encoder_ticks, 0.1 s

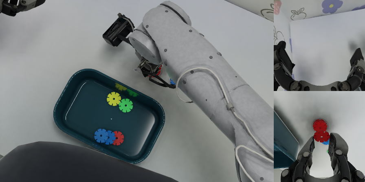R joints -8 -96 -19 -48 -7 -12 66, 440 40 56, 0 1 -100, 95 -32 0, 30. L joints 82 -84 -117 -118 62 -34 -70, 460 349 243, 79 -20 -58, -26 -96 -3, 121. Camera 193 -10 1037, 17 7 -98, 37 -93 0
1958,959,1826,1505,1965,1913,2804,30,2983,1090,721,708,2751,1661,1252,121

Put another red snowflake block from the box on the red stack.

1919,930,1811,1571,1950,1890,2776,24,2983,1090,721,708,2751,1661,1252,121
